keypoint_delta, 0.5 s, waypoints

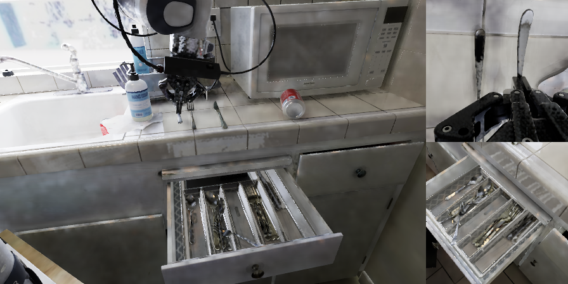R -114 261 655, -23 97 12, -96 -21 -20, 5. Camera 311, -2 50 87, 100 4 0

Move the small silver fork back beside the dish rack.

R488529534496499499505501501
